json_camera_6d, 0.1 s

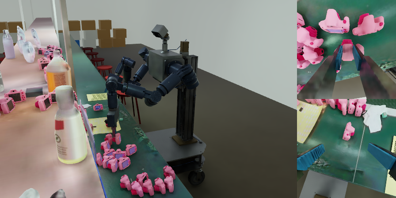R -339 -55 2210, -43 90 -1, -59 -27 76, 91. L -209 213 1605, 1 94 34, 5 -34 94, 21. Base. Head 10 45. Camera 847, 0 -94 -34
{"right": {"position": [-0.339, -0.055, 2.210], "rotation": [-0.681, -0.331, -0.653, -0.594, -0.272, 0.757], "gripper": 0.091}, "left": {"position": [-0.209, 0.213, 1.605], "rotation": [-0.999, -0.010, 0.049, 0.049, -0.343, 0.938], "gripper": 0.021}, "base": [0.000, 0.000, 0.000], "head": [0.175, 0.783]}

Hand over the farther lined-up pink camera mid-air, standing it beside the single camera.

{"right": {"position": [-0.338, -0.054, 2.211], "rotation": [-0.686, -0.328, -0.649, -0.590, -0.272, 0.760], "gripper": 0.091}, "left": {"position": [-0.210, 0.171, 1.599], "rotation": [-0.999, -0.004, 0.045, 0.044, -0.344, 0.938], "gripper": 0.000}, "base": [0.000, 0.000, -0.001], "head": [0.173, 0.782]}
